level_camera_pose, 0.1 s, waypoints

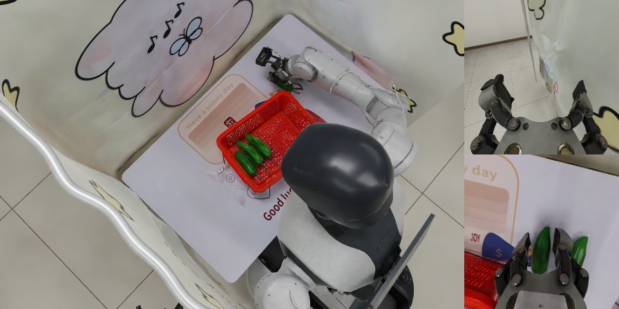R 160 1568 755, -44 87 23, 48 1 88, 48. L -203 1266 -62, -45 27 85, 89 -1 47, 121. Camera 1608, 0 97 26, 100 0 0
R540892439456587523548501588048 L449817234455527585589499547121

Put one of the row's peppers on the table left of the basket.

R536870423466591524557500582049
